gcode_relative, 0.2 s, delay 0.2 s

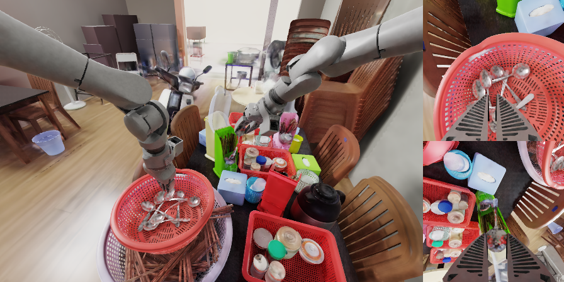R 678 -99 355, 49 33 -81, -21 94 25, 41. L 469 196 222, 18 6 -98, -51 -85 -14, 15. Base. Camera 53 25 746, 81 1 -58, 1 -100 1

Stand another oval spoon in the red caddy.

T1 G91 G1 X7.8 Y0.6 Z1.4 A-1.6 B-3.1 C2.9 S0.0
T2 G91 G1 X-3.3 Y6.5 Z-6.1 A0.3 B1.2 C1.8 S15.7
